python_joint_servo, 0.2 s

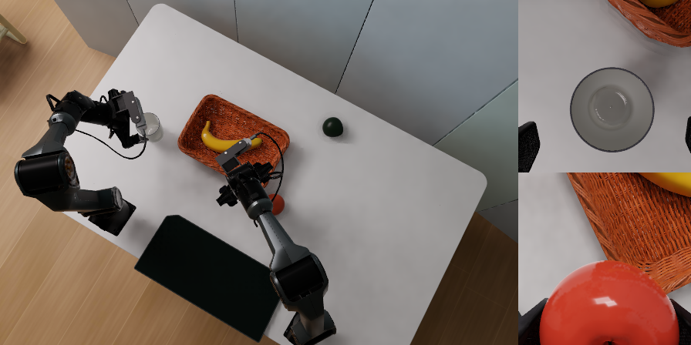R joints 59 111 -79 -4 57 -6, 226 24 136, 8 11 -99, 92 -40 3, 77. L joints 41 80 -35 -35 46 103, 233 366 127, 33 -30 -90, -66 -75 1, 99. Camera 34 -137 1391, 19 11 -98, 50 -86 0
right.servo_j([1.029, 1.936, -1.387, -0.072, 0.999, -0.111])
right.gripper.move(0.077)
left.servo_j([0.709, 1.398, -0.615, -0.614, 0.811, 1.796])
left.gripper.move(0.099)

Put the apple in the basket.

right.servo_j([0.960, 2.030, -1.546, -0.068, 1.061, -0.152])
right.gripper.move(0.072)
left.gripper.move(0.100)
